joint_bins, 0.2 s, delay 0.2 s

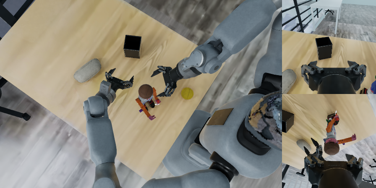R joints -102 -54 85 134 -34 25 -27, 366 6 344, 40 43 -81, -75 67 -1, 88. L joints -11 -45 67 -82 -64 15 39, 551 -11 180, 13 -80 -58, -98 -19 5, 101. Camera 251 250 1356, 14 -18 -97, -82 -57 -1

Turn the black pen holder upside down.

128 128 127 128 128 128 128 221 129 119 125 125 123 142 108 254
